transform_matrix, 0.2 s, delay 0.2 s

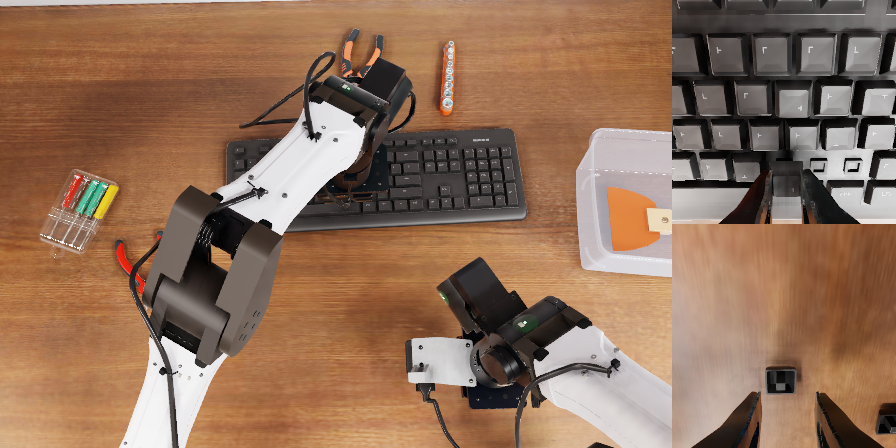R 155 -155 35, 4 2 -100, 100 0 4, 27. L 408 0 36, 7 0 -100, 2 -100 0, 15. Camera 27 35 897, 36 -2 -93, -3 -100 1
right matrix: 0.000 0.999 0.041 0.155 1.000 -0.001 0.017 -0.155 0.017 0.041 -0.999 0.035; gripper: 0.027
left matrix: 0.997 0.017 0.070 0.408 0.017 -1.000 0.003 0.000 0.070 -0.002 -0.998 0.036; gripper: 0.015

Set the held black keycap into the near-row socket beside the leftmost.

right matrix: 0.000 0.999 0.041 0.156 1.000 -0.001 0.019 -0.155 0.019 0.041 -0.999 0.035
left matrix: 0.996 0.017 0.087 0.410 0.018 -1.000 -0.010 -0.001 0.087 0.011 -0.996 0.044; gripper: 0.012
